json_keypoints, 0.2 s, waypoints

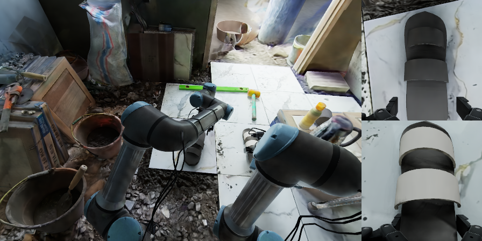R 513 -361 22, 35 -12 -93, -1 -99 13, 81. L 603 -20 62, -34 7 -94, 26 96 -2, 87. Camera -75 74 968, 65 3 -76, 8 -100 3
{"right": {"points": [471.5, -346.8, 133.3, 513.5, -311.2, 15.3, 512.7, -411.3, 28.0]}, "left": {"points": [643.8, -28.8, 175.1, 617.4, 31.9, 61.6, 589.4, -71.5, 63.4]}}

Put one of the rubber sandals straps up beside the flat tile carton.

{"right": {"points": [466.9, -345.5, 145.6, 508.8, -306.5, 27.2, 507.9, -413.2, 40.6]}, "left": {"points": [632.9, -24.1, 142.0, 606.1, 35.9, 28.1, 578.7, -68.0, 30.5]}}
